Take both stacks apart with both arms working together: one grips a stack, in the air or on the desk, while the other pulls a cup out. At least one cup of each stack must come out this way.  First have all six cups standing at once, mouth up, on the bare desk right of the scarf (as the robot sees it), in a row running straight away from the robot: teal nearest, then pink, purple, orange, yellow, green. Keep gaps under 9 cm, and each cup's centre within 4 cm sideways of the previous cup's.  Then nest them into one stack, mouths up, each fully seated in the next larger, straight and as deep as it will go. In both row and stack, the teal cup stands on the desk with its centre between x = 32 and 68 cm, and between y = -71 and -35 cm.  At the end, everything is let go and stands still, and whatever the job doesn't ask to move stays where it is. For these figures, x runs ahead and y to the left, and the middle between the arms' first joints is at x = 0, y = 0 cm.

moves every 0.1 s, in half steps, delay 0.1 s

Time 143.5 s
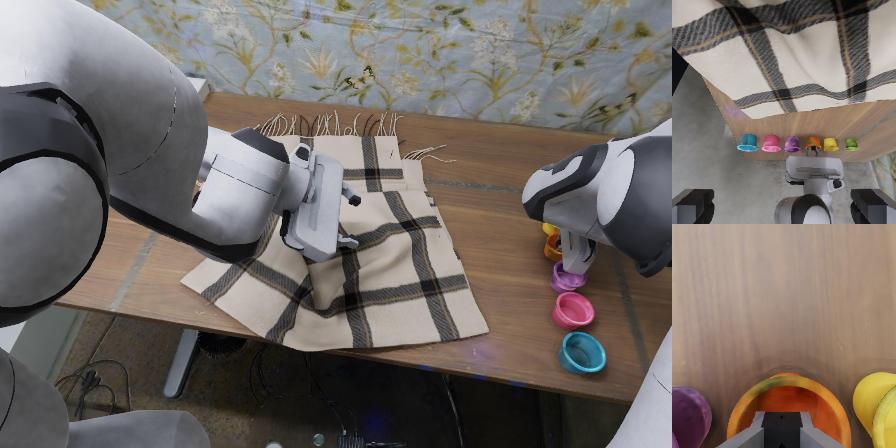C553 R624692382499600500525500597000e584564303 L511645364585553493508500600078e445535287

R500500500
R500500500
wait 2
R500482500500492500500
R500464500500482500500
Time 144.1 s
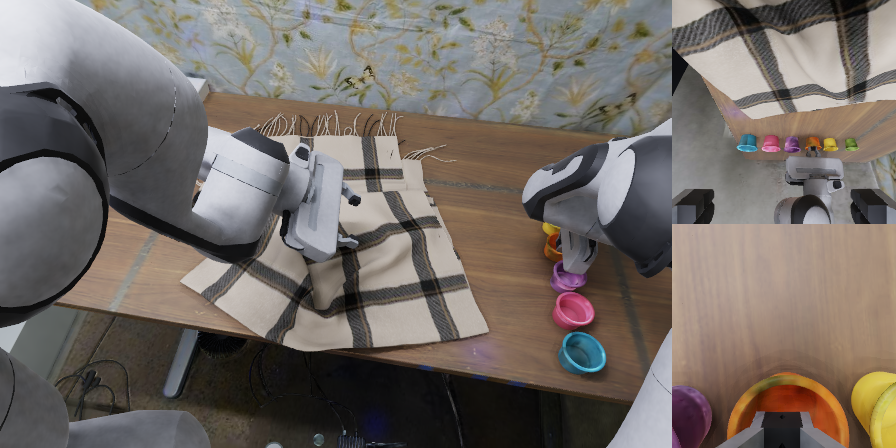C553 R624692382499600500525500597000e584563303 L511645364585553493508500600078e445535287

R500436502500468500500
R501414504498458500500
R503424524496452501500
R508442543496450499500
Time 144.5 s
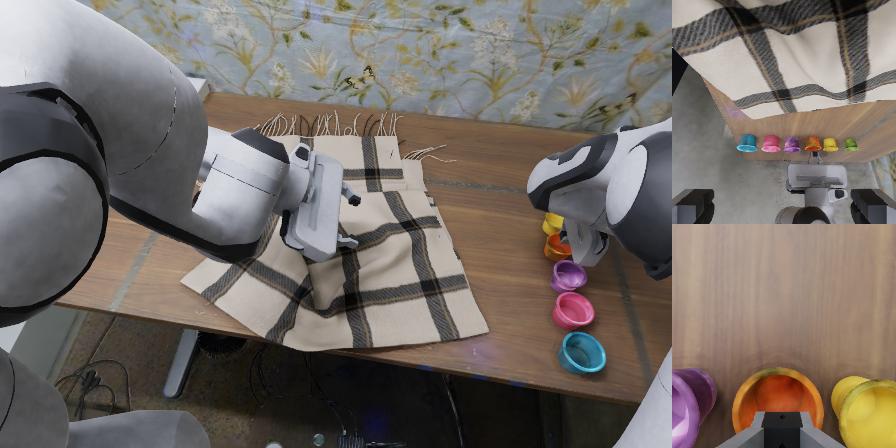C553 R623684384499600502510498600000e584560301 L511645364584553493508500600078e445535287

R515472565495450497540
R522496584495452497540
R525516595494452497540
R530530603493454495540
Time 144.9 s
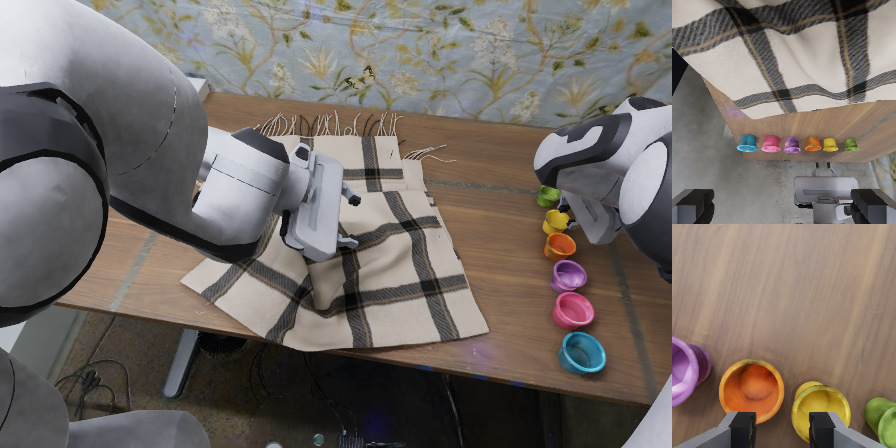C553 R623675391498600503485497599037e585560299 L511646364584553493508500600078e445535287

R533540608493454495526
R535546608495454495513
R535546608495454495500
R536546602495458495500
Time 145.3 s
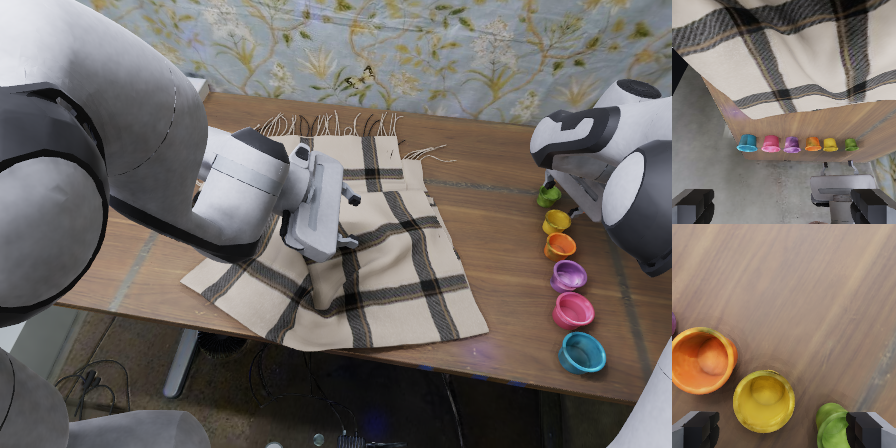C553 R624677404497600502462497592071e588569305 L511646364584553493508500600078e445535287

R533538580495470495500
R532536568495474495500
R531532560495476495500
R526526545495482495500
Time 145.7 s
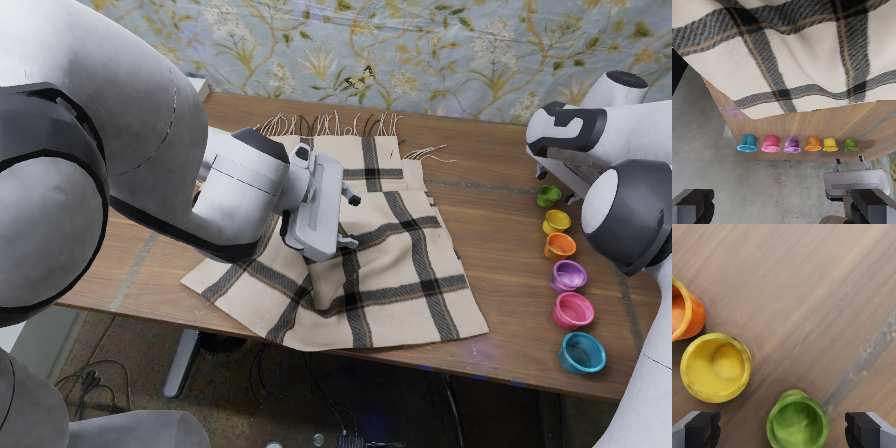C553 R626681415497600501447497585070e590580311 L511646364584553493508500600078e445535287

R524522531497490494500
R523518517497496494500
R519528509495498495500
R517534506495498495500
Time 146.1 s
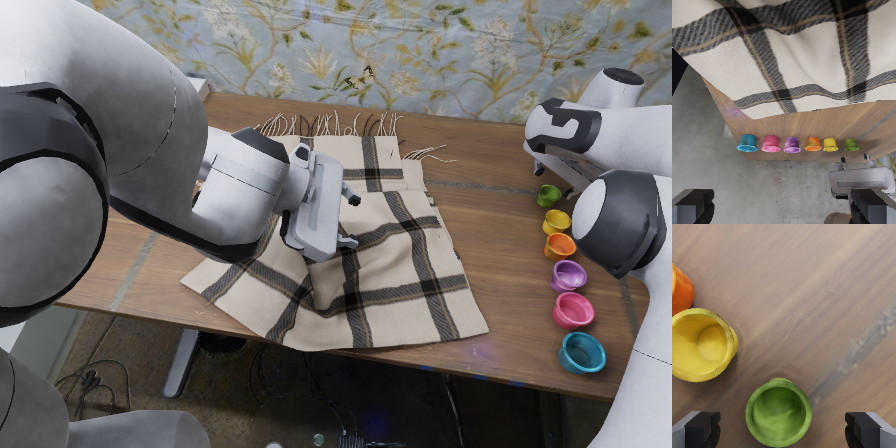C553 R627682419497600502443497582070e591586313 L511646364584553493508500600078e445535287

R517540506495498495500
R517536506495498495500
R517534506495498493500
R517532508497500492500
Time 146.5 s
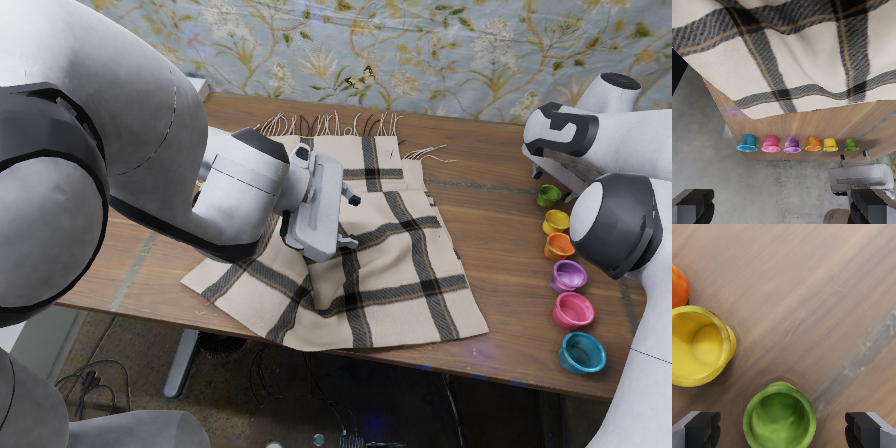C553 R627685419496600501442497582070e591588314 L511646364584553493508500600078e445535287

R517534508497500492500
R515534508497500494500
R517536508499500494500
R517530510499500492500
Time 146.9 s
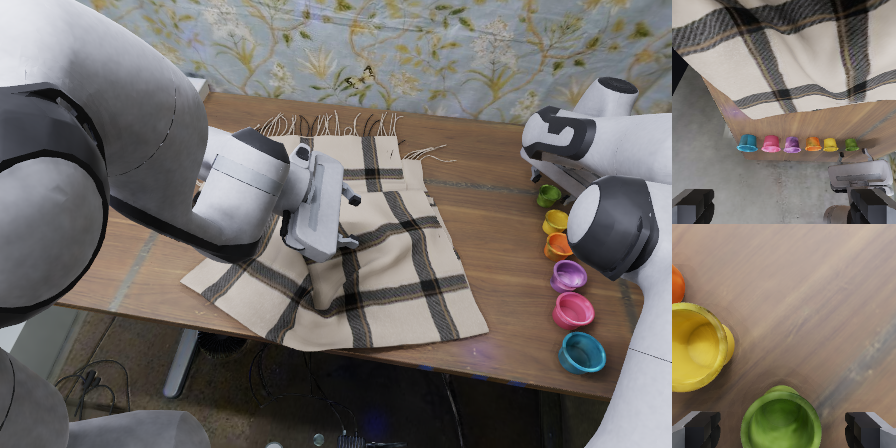C553 R627688418496600500442498581070e591589314 L511646364584553493508500600078e445535287

R517524510499500492500
R517520510499500492500
R516516510499500494500
R516516510499500494500
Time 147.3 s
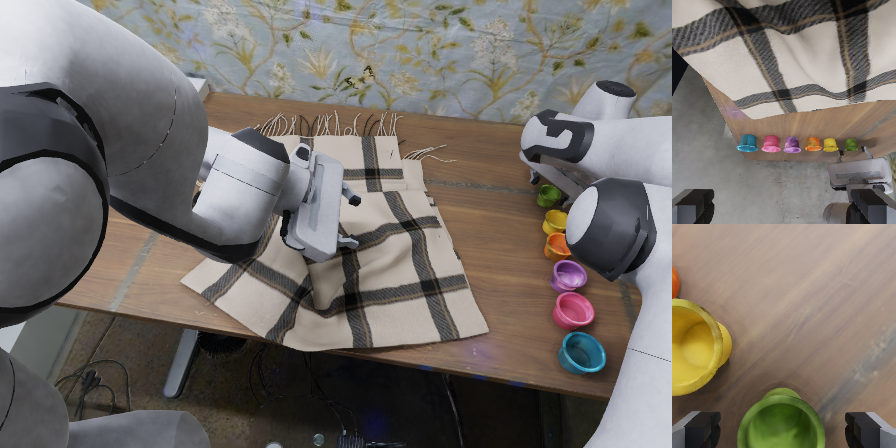C553 R627689418496600500442498581070e592590315 L511646364584553493508500600078e445535287

R515516508499500494500
R515516508497500494500
R511512507
R507506505
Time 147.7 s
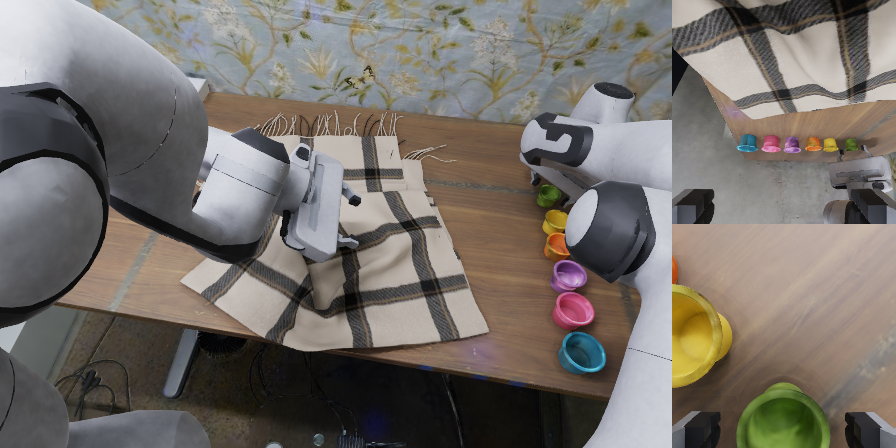C553 R629691419499600500441499581070e592592315 L511646364584553493508500600078e445535287

hold
R498494498
R495492497
R495494497
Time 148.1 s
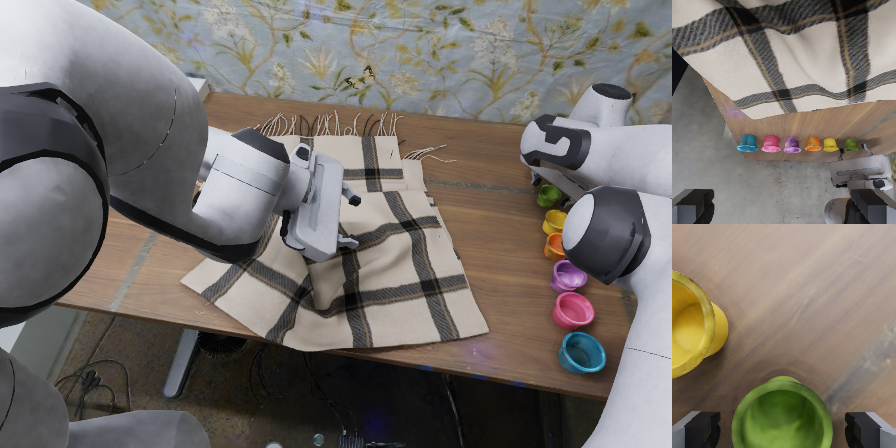C553 R629692420499600500442500581070e593595315 L511646364584553493508500600078e445535287

R497496496
R497496494
R497496496
R497496496
R497496496
R497496496
R497496496
R497498496
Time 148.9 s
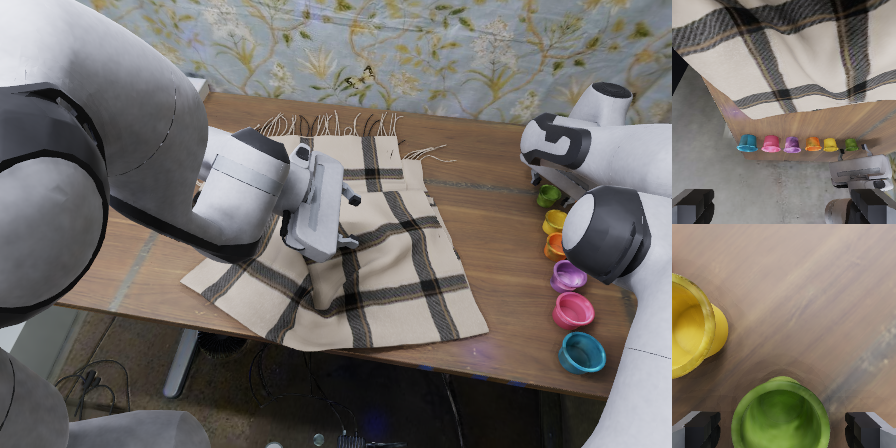C553 R629691420499600500442500581070e593595315 L511646364584553493508500600078e445535287

R497498496
R497500496
R497500496
hold
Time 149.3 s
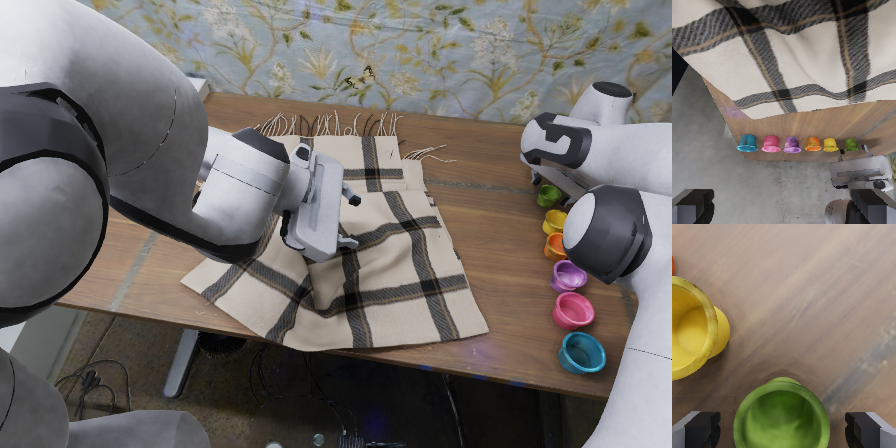C553 R629691420499600499442500581070e593594315 L511646364584553493508500600078e445535287

hold
hold
hold
hold
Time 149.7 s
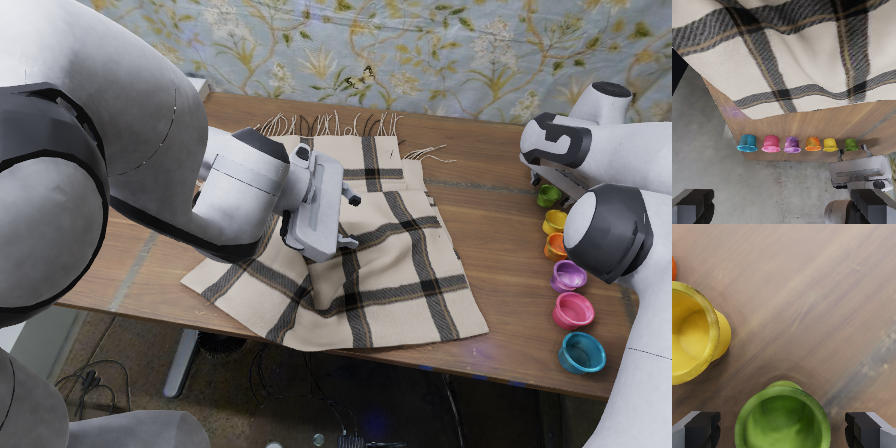C553 R629691419499600499442500581070e593594315 L511646364584553493508500600078e445535287

hold
R502502502502500500495
R502502502502500500495
R502502502502500500494
R502502502502500500494
R502500500500500500494
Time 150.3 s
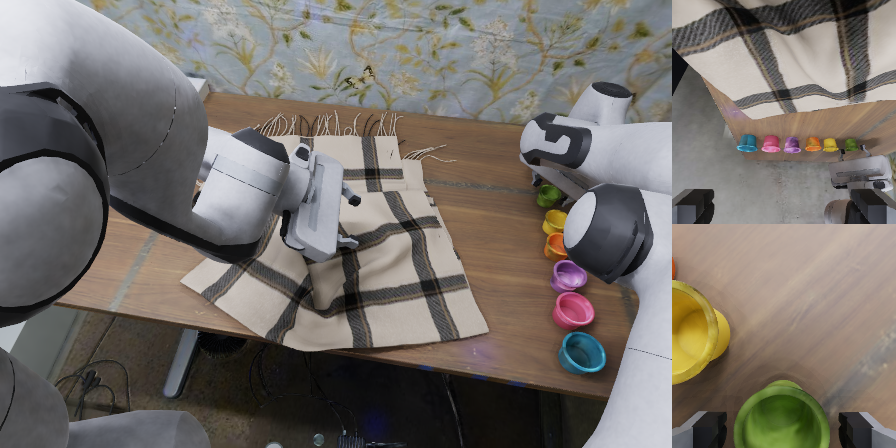C553 R629691420499600499442500581057e592594315 L511646364584553493508500600078e445535287

R502500500500500500494
R502500500500500500494
R500500500500500500494
R500498498500500500494
